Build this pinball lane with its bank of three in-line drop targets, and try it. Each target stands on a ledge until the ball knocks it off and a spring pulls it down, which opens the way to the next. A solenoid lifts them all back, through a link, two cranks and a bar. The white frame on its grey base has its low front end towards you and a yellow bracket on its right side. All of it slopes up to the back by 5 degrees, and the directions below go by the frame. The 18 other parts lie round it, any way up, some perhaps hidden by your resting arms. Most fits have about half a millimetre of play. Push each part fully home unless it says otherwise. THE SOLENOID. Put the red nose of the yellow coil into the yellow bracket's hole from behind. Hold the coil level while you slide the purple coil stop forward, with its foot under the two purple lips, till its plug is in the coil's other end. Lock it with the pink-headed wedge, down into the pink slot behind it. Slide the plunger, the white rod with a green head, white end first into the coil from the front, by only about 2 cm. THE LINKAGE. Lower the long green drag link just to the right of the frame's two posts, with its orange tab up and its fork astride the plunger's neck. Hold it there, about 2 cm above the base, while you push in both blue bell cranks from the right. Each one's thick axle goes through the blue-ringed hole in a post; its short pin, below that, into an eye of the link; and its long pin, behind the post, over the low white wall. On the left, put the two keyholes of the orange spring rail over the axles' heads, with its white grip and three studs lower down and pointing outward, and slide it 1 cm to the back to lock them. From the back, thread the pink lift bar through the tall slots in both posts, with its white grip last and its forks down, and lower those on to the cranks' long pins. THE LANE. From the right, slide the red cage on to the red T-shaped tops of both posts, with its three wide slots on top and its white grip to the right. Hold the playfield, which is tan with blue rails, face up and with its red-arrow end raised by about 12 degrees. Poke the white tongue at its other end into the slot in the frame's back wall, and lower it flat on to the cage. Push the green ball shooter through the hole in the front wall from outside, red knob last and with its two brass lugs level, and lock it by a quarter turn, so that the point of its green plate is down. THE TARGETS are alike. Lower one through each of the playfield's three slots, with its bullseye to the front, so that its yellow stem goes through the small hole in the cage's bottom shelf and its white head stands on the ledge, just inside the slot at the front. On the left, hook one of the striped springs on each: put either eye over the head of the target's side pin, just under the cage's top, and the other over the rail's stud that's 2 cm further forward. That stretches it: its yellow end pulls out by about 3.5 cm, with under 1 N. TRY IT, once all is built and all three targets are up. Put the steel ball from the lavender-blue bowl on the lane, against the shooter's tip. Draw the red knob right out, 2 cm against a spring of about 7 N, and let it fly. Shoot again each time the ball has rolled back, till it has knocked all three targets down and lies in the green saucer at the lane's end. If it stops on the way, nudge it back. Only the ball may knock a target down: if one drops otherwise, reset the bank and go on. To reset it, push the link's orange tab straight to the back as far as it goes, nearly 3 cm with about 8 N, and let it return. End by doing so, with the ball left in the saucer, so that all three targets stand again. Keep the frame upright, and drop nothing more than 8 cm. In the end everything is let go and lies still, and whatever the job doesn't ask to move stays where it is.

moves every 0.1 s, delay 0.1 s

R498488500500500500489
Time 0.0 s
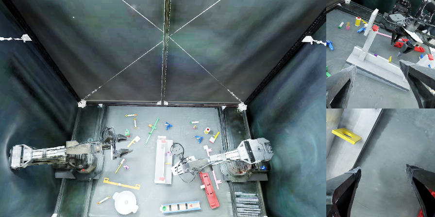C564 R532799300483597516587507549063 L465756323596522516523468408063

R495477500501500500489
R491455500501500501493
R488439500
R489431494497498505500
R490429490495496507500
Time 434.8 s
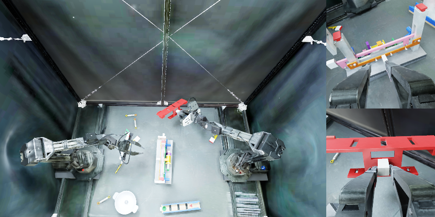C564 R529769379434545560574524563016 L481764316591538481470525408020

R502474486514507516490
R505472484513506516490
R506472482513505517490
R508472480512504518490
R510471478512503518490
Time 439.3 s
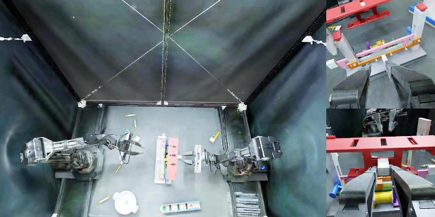C564 R528769307400497506506493600016 L481764316591538481470525408020

R505513496502498496490
R505510497501499497490
R505510498501499497490
R504510499501499497490
R504510499501499497490
R504510500501499497490
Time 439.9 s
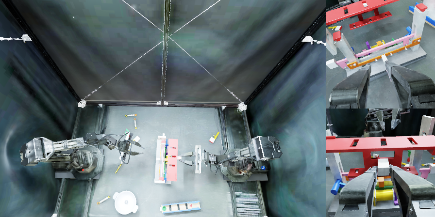C564 R528769306400498504504492600016 L481764316591538481470525408020

R504510500501500497490
R504510500
R504510501
R504510500501499497490
R504510499501499497490
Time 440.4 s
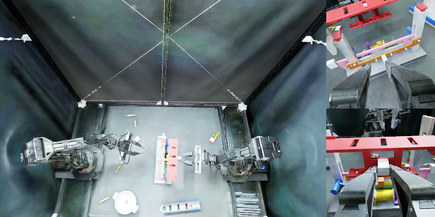C564 R528770306400498504504492600016 L481764316591538481470525408020

R504508500
R504507501
R503506501
R503506501
R503506501
R503506501
R503506501
R503506501
R503506501
R502504501
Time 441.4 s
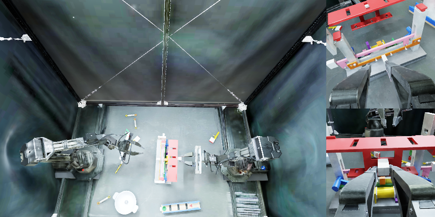C564 R528771306400500503503491600016 L481764316591538481470525408020

R502504501
R502504501
R502504501
R502504501
R502504501
R501502502
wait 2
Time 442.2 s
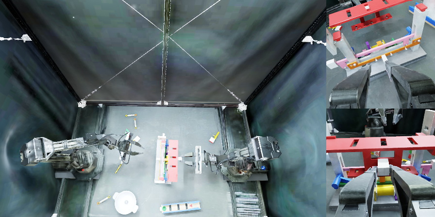C564 R529772306400501503503491600016 L481764316591538481470525408020

hold
hold
R498500500501498500490
R496500500502496500490
R495500501502495499490
R493499501501495500490
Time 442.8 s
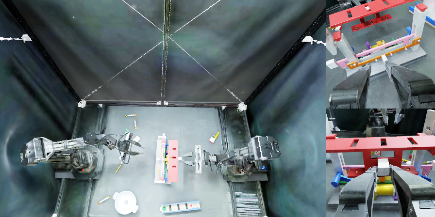C564 R529773306400502500500489599016 L481764316591538481470525408020

R493497500500496500490
R494497500
R495496499
R496495500
R496495500
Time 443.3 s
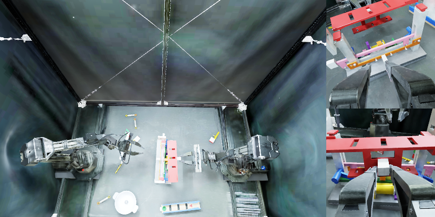C564 R528774306400504496496488599016 L481764316591538481470525408020

R496495500
R496494500
R496495500
R496494500
R496495500
R496494500
R496495500
R496494500
R496495500
R496494500
R496495500
R496494500
R496495500
R496494500
R496495500
R496494500
R496494500
R496494500
R496494500
R496494500
R496494500
R496494500
R496494500
R497495500
R498496500
R499498500
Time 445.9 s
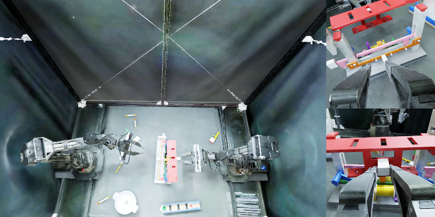C564 R527773306400503496496488599016 L481764316591538481470525408020

hold
hold
R499498500
R498497500499500501490
R498497500
R499498500
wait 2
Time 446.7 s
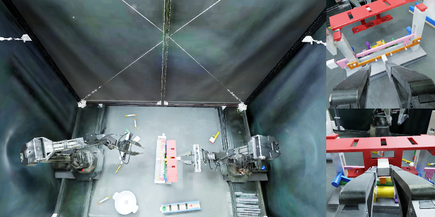C564 R527772306400502496496489599016 L481764316591538481470525408020

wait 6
R497500500
R495500501
R496501501
R495503501
R494504502
R496504502
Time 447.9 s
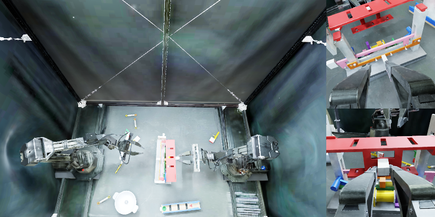C564 R525771306400501496496489599016 L481764316591538481470525408020

R498504505500501499490
R499503507499502499490
R500503506
R500503504
R500503503
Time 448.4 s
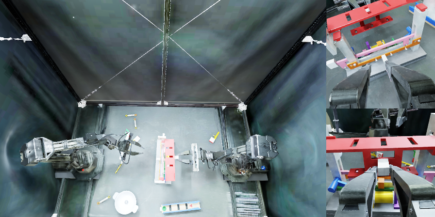C564 R524771307400501497497490599016 L481764316591538481470525408020

R500503503
R500503503
R500502503
R500503503
R500502503
R500503502
R500502503
R500502503
R500502502
R500501502
R500501503
R500502502
R500502502
R500502502
R500502502
R500501503
R500501502
R500501502
R500501502
R500501502
R500501502
R500501502
R500501503
R500501503
R500501503
R500501503
R501501503
R501501503
R500500503
R500500503
R501500503
R501500503
R500499503
R500500503
R501500503
R501500503
R501500503
R500500503
R501500503
R500500502500503500490
R499500502500505501490
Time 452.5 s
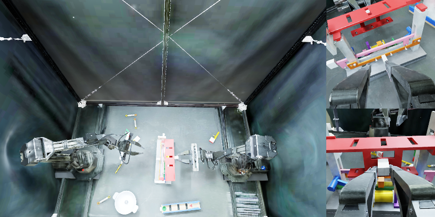C564 R524772307400501497496490599016 L481764316591538481470525408020

R498501502500506501490
R497500502500505501490
R496500502500504500490
R495500502500504500490
R497500502
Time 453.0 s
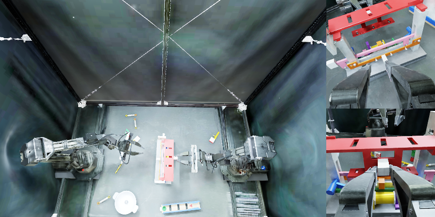C564 R523772307400501502502491600016 L481764316591538481470525408020

R498500502
R500500503
R500500503
R500500503
R500500502
R500500502
R500500503
R500500503
R500500503
R500500503
R500500503
R500500503
R498500502
R495500501
R494500501
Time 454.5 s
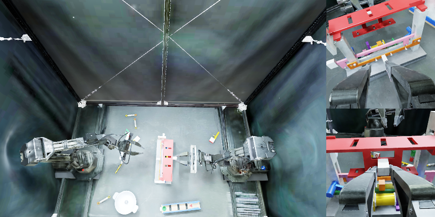C564 R522772307400501503503490600016 L481764316591538481470525408020

R493500501
R494500501
R494500501
R496500501
R498500501
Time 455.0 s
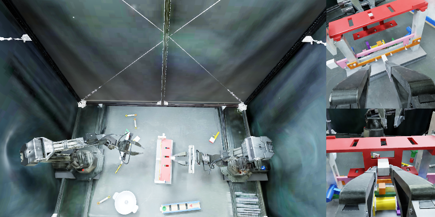C564 R519772307400501503503490599016 L481764316591538481470525408020

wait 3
R498500501
R495500501
R493500501
R493500501
R495500501
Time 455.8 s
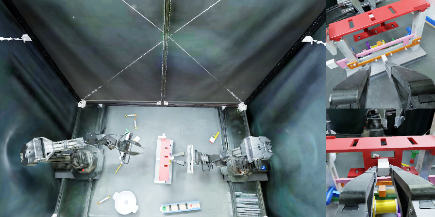C564 R517772307400501503503490599016 L481764316591538481470525408020

R498500502
R499500502
hold
hold
hold
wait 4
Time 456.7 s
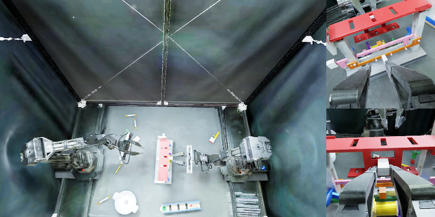C564 R516772307400501503503490599016 L481764316591538481470525408020

R498500501
R495500501
R493500502
R493500501
R493500501
R493500501
R493499501
